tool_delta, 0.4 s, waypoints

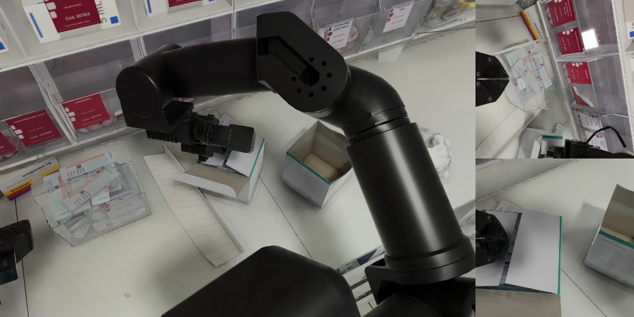R -26 651 539, 30 81 50, -18 57 -80, 0. L -294 460 218, -1 61 79, 100 0 1, 0. Camera 796, 1 79 61, 100 -1 0

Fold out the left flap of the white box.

R521501501500503499500 L500500500
